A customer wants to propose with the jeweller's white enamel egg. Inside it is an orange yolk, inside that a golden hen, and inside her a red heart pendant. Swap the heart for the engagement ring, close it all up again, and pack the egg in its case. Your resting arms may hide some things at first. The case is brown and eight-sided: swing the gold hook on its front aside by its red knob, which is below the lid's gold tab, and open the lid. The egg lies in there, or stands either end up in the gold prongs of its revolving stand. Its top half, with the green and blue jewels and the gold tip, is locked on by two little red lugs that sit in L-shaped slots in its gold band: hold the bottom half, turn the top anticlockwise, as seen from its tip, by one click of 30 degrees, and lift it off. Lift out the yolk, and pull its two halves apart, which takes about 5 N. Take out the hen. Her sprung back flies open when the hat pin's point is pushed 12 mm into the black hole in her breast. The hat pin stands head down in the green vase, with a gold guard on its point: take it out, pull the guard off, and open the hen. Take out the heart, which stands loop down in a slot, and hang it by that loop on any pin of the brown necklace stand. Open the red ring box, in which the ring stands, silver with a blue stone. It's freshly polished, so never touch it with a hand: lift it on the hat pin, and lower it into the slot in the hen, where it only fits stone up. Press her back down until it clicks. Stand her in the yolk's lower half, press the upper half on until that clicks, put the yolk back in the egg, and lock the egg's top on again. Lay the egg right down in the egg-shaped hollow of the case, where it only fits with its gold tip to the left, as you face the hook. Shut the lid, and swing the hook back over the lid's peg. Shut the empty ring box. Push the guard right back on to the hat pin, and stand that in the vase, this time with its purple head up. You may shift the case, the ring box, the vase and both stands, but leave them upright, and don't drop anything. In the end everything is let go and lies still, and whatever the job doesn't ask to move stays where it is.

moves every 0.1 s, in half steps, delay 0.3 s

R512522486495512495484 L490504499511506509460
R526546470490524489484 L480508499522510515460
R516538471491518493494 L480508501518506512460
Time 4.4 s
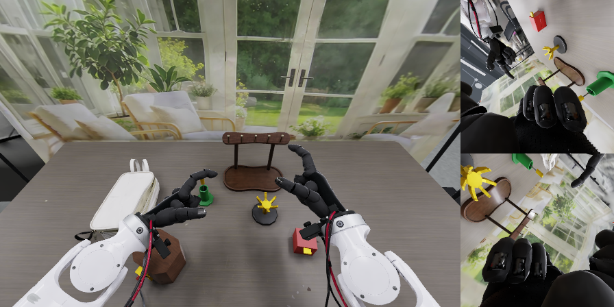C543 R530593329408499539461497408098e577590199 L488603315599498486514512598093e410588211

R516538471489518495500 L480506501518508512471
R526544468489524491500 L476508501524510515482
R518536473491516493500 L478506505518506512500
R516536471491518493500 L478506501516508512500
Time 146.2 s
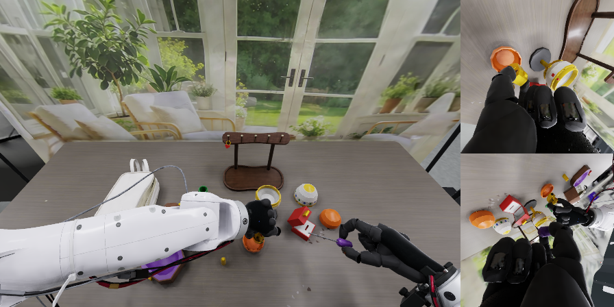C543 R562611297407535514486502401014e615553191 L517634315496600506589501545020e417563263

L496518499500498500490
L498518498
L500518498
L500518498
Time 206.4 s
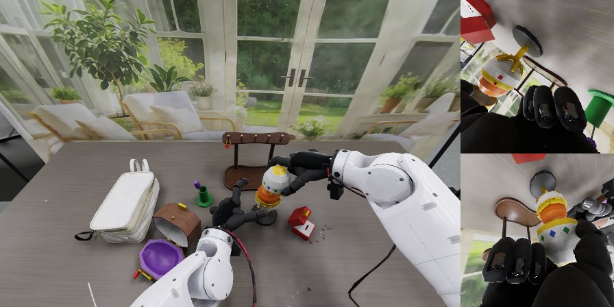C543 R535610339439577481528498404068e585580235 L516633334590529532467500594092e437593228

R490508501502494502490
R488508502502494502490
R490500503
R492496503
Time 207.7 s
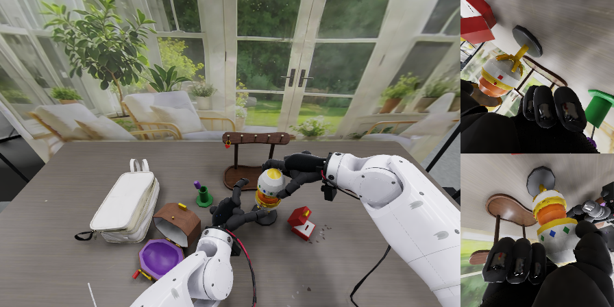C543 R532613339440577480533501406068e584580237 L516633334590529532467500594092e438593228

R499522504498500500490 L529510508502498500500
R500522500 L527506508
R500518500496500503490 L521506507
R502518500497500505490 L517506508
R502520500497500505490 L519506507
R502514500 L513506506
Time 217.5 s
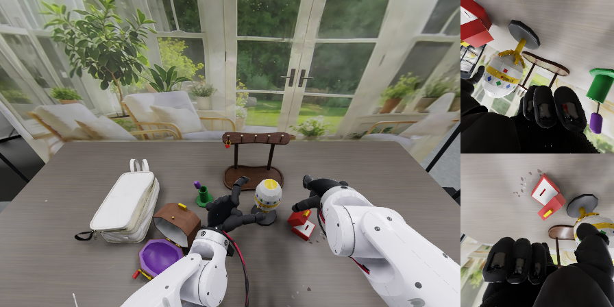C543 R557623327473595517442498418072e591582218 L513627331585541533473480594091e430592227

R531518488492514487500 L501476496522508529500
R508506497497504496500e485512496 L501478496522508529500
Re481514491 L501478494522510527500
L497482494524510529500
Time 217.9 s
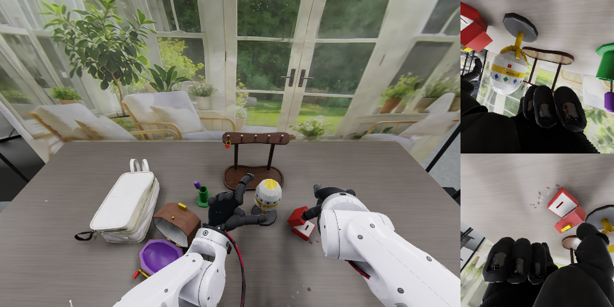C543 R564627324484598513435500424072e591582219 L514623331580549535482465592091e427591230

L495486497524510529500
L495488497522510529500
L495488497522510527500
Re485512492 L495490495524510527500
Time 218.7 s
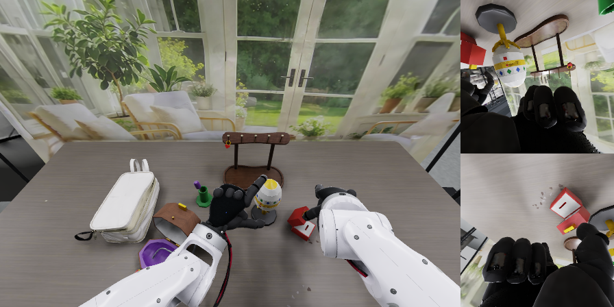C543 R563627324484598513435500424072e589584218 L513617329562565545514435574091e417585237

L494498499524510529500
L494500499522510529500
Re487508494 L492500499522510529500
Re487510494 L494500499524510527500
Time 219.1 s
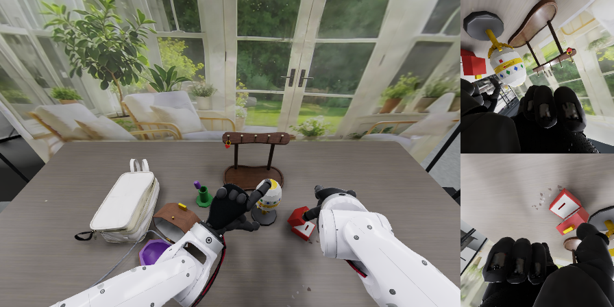C543 R564627324484598513435500424072e588584218 L512616328552568552533428561091e414582240

L496500499524510527500
L496502501522508529500
L496500503522508529500
L502498500524510527500
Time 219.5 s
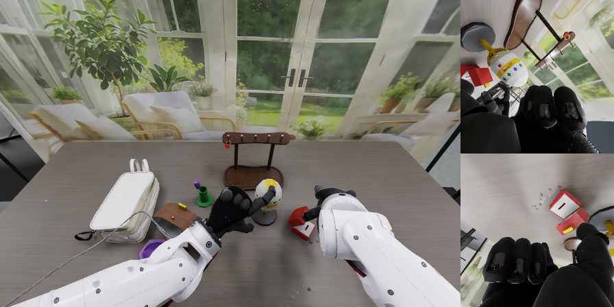C543 R563627324484598513435500424072e586585217 L511616327543568560552427545091e411578244

L502500500524510527500
L502502500522510527500
L504502501522510529500
L508500501522510529500
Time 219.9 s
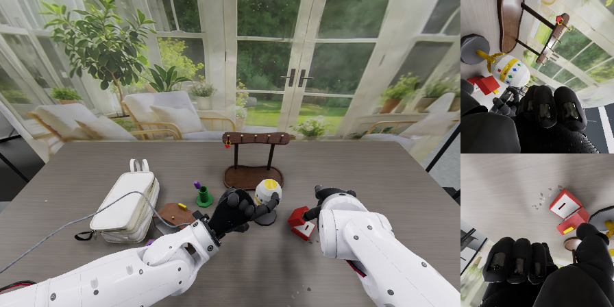C543 R564627324484598513435500424072e586585217 L512615327534564569569433529091e409575248

L512498500522510529500
L512496500522510527500
L514496502522510527500
L516496502522510527500
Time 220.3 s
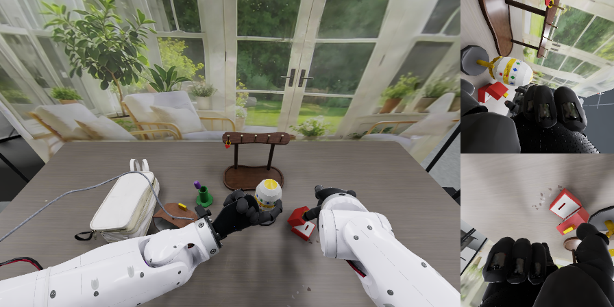C543 R564627324484598513435500424072e586585217 L514616327526559577583446513091e409572251

L522494501524510527500
Re492506497 L524494499524510527500
Re492506497 L524494499522510527500
L524492501520510527500
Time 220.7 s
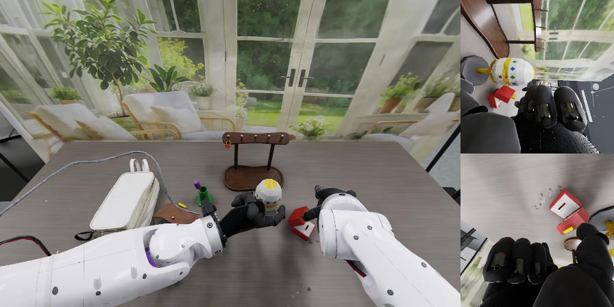C543 R564627324484598513435500424072e586586217 L517615328521550584593463499091e410569255

L516492502512506516500
L514492500512506512500e507498505
L514498498514506516500e507498505
L516494500514506516500
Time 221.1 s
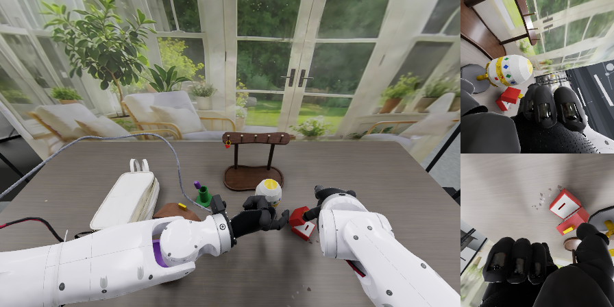C543 R563627324484598513435500424072e585586217 L521614328518541589597480490091e412566259

L512494500507504509500
L510496501510504513500
L514496498515506520500
L514494498515506518500
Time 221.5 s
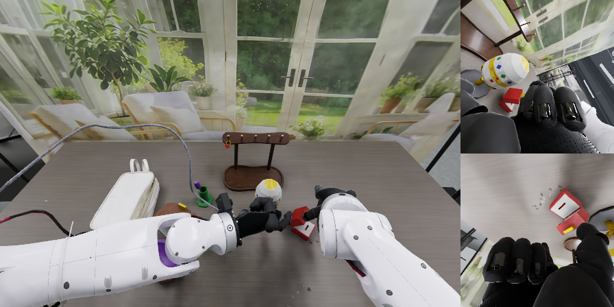C543 R564627324484598513435500424072e585586217 L523613328518535592598491485091e413565260

L508494499507504507500
hold
hold
hold
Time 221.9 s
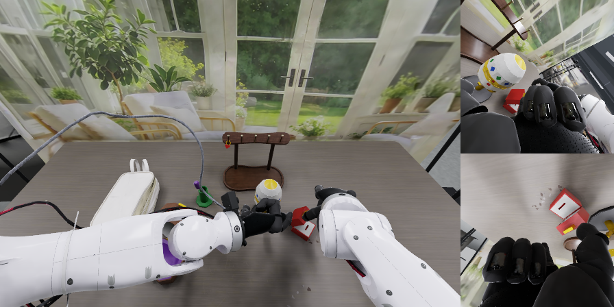C543 R564627324484598513435500424072e585586217 L525613328517530594598503481091e415563262

hold
L504506516502498498500
L506510529
L504510526
L501506524
L503504524
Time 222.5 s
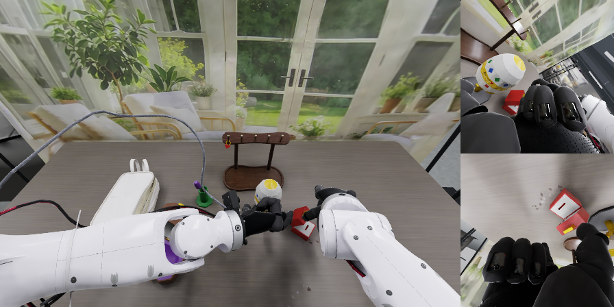C543 R564627324484598513435500424072e585586217 L526614330517529594598502481091e416563263

L503504524
L503502518
L502502516
L503502518
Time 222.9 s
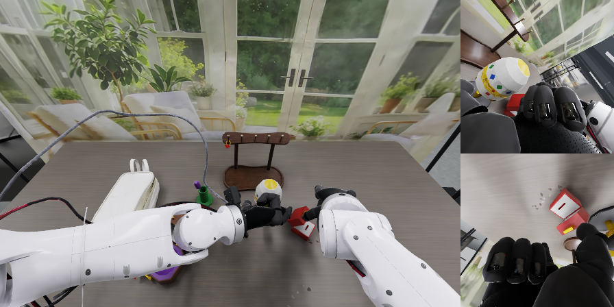C543 R564627324484598513435500424072e585586217 L526615334517529594598502482091e419564264

L503502518
L501502518
L502500512500498498460
L501498506500498498460
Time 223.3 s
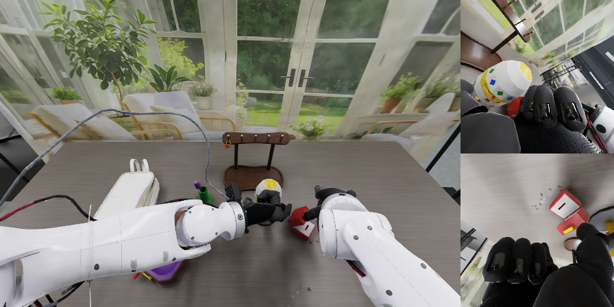C543 R564627324484598513435500424072e585586217 L527616337517529594598503482091e421564265

L500498502500500498460
L498498502502500500460
L498496502502498500460
L500496502500498500460
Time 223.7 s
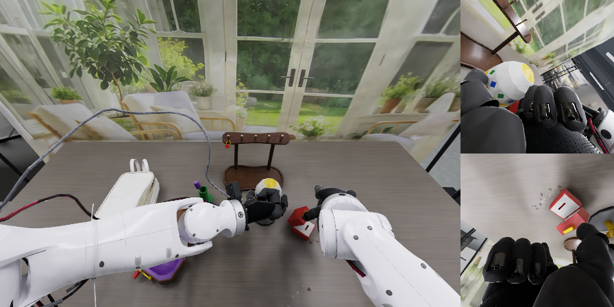C543 R564627324484598513435500424072e585586217 L527617338517529594598502482069e422564265

hold
hold
hold
hold
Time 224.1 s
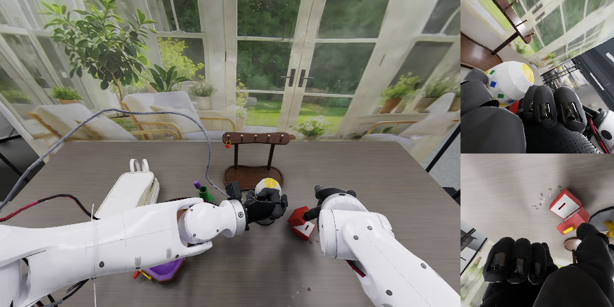C543 R564627324484598513435500424072e585586217 L527617338516529594598502482069e422564265

L500464502
L500430502
L505422503495492495490
L506438503491484493490
L506456501485478494490
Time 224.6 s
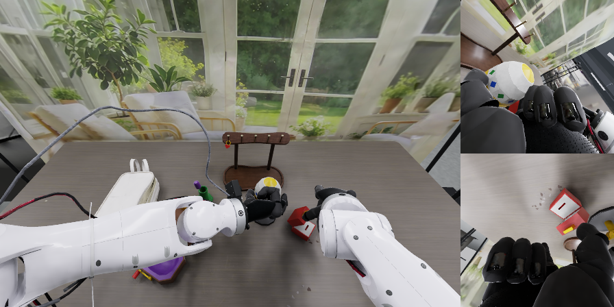C543 R564627324484598513435500424072e585586217 L527611338516530594598503483069e421563265

L506458503481474493490
L504456501479472491490
L506456497479472491490
L500456498477474491490
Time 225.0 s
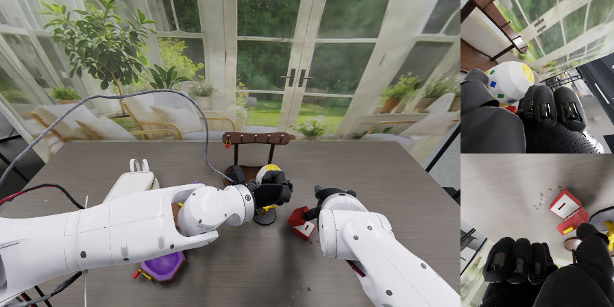C543 R564627324484598513435500424072e585586217 L526601340501539592600498499069e419561266

L495458495477474491490
L487458494477474493490
L482462488477474493490
L476464485477476491490
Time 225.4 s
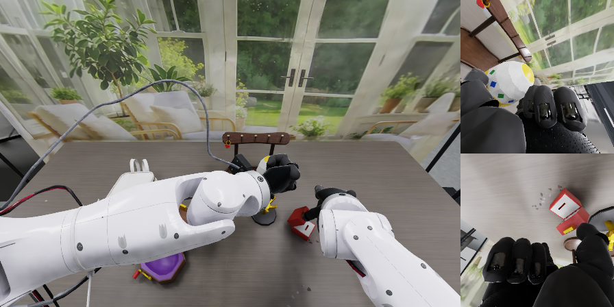C543 R564627324484598513435500424072e585586217 L525594340486554583598495521069e421562266

L471470482475476491490
L463476479473476492490
L456476476472476490490
L447482471474478489490
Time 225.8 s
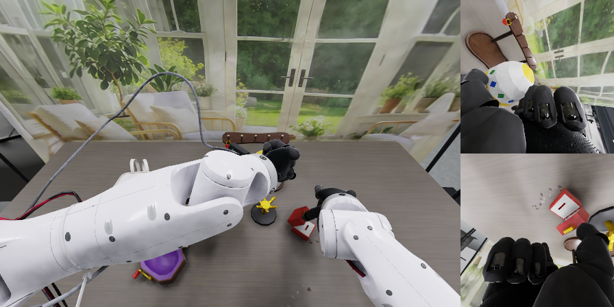C543 R564627324484598513435500424072e585586217 L519588338474569567592496539069e422564265

L439488468475478491490
L436496465475480491490
L438498464476482489490
L452500474483488492490
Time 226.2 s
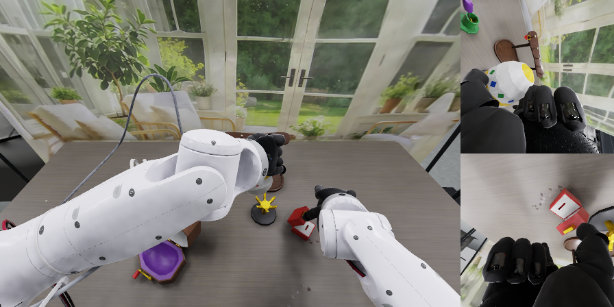C543 R564627324484598513435500424072e585586217 L508585332468582547584501555069e420567262

L452504474483488492490
L445510467481488491490
L439512468483488492490
L439514468483488492490
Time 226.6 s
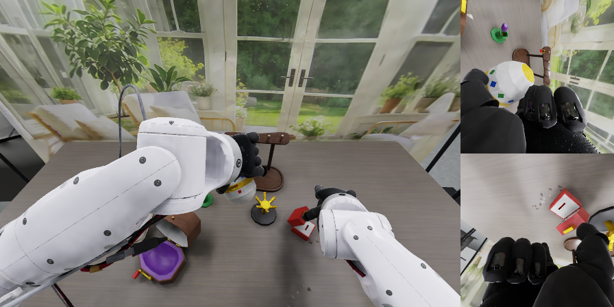C543 R564627324484598513435500424072e585586217 L498585326470590531578505563069e414570257

L439518466482488490490
L437520466482488488490
L459514480489492493490
L461516479491494493490e473506463
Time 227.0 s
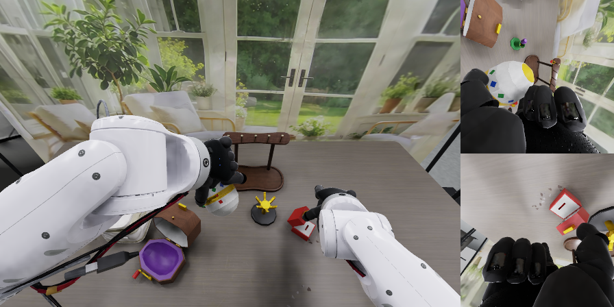C543 R564627324484598513435500424072e585586217 L485587319474595516572508568069e406570251

L453524470486492490490e461502451
L437532466484490488490
L461520479491494493490
L461524481491494493490
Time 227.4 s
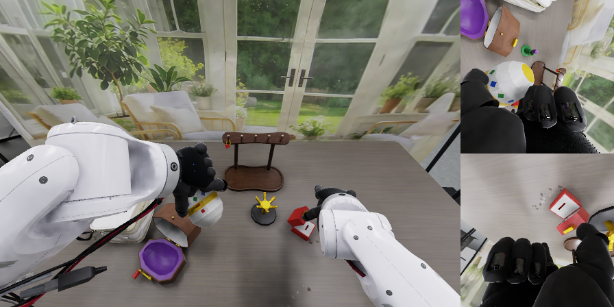C543 R564627324484598513435500424072e585586217 L476591314479598506569510572069e399570243

L456532474488492488490
L437542470486488486490
L461528479491494491490
L463532483493494493490
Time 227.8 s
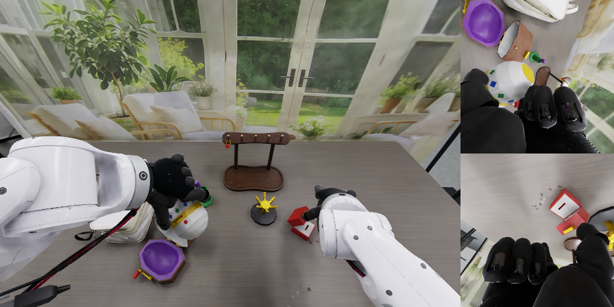C543 R564627324484598513435500424072e585586217 L467596310486599498566511575069e391568234

L459540480492492487490
L444554474488490486490
L461538481491494491490
L466542487493492491490
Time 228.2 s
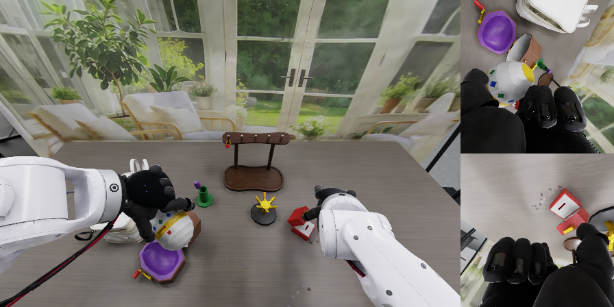C543 R564627324484598513435500424072e585586217 L459602306494600493563509577069e384563224

L464550487494490483490
L449566483490488483490
L466544487493492491490
L475544491497490490490
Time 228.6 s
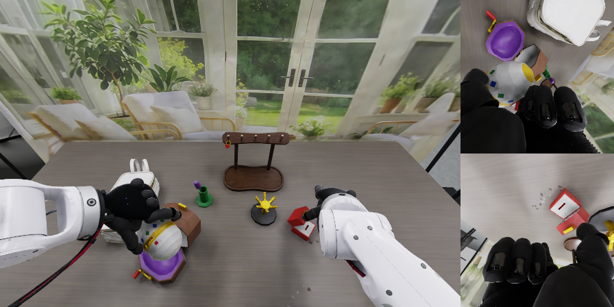C543 R564627324484598513435500424072e585586217 L451610303505599488559507580069e379559217

L479546495498490486490
L473554492494490487490
L481542495496492488490
L487530496499494490490
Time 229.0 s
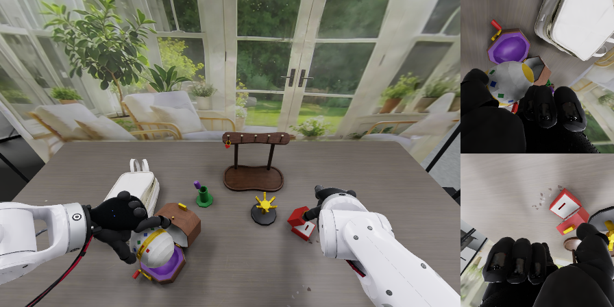C543 R564627324484598513435500424072e585586217 L445619302514598486554504584069e378557212

L493526495499494492490
L496524499499496494490
L500520498499496496490
L501520496
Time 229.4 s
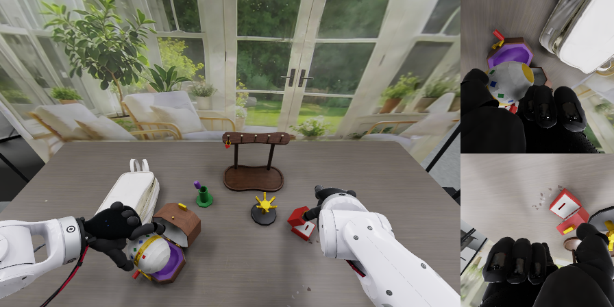C543 R564627324484598513435500424072e585586217 L442625302521597486551502586069e378558209

L501518496499498494490
L501520496499498494490
L499518496
L503512495
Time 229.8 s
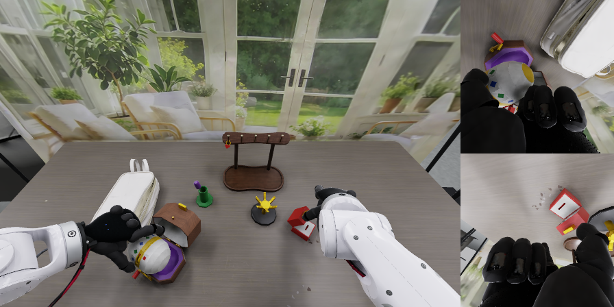C543 R564627324484598513435500424072e585586217 L442628302524596487549500587069e379559208

L504506497
L504502497
hold
hold
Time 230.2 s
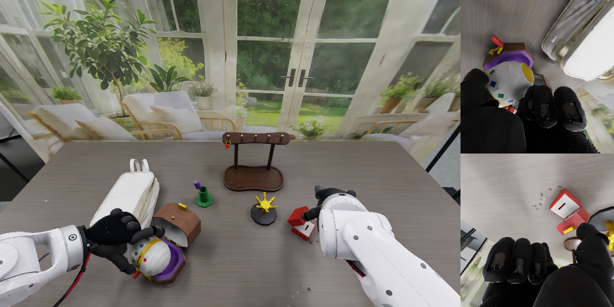C543 R564627324484598513435500424072e585586217 L442631302524596487548500588069e380561208

hold
L509508505
L518516514
L516522514
L510524511
L503518506
L502514502
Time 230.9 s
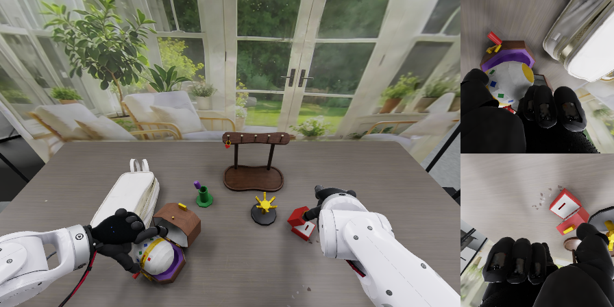C543 R564627324484598513435500424072e585586217 L444633303525596486548500588069e382563209

L502514502
L502512500
L502512500
L502512500
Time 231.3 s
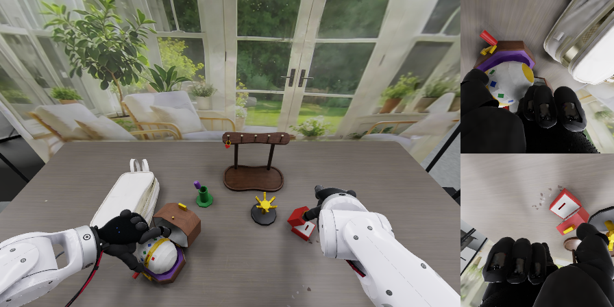C543 R564627324484598513435500424072e585586217 L444637304525596486548500588069e383566210

L502512500
L502510500
L502512500
L502510500
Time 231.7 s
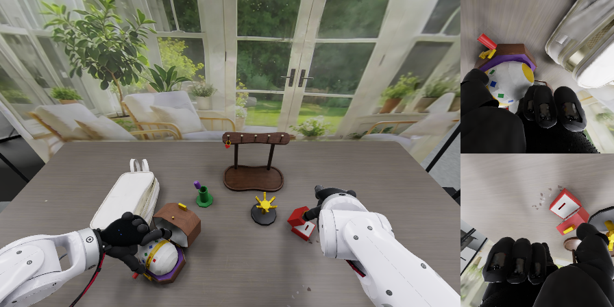C543 R564627324484598513435500424072e585586217 L444639304525596486548500588069e384567210

L502506500500500500519
L500504498500500500519
L500504498500500500517
L499504496
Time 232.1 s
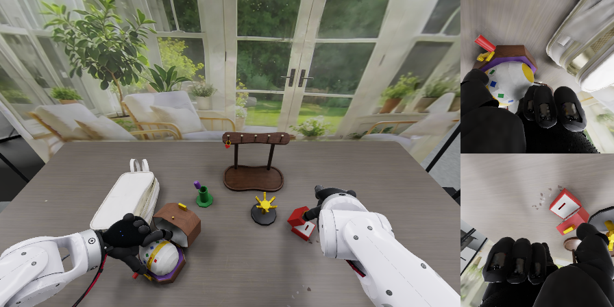C543 R564627324484598513435500424072e585586217 L444640304525596487548500588069e385568210

L499504496
L500504498
hold
hold
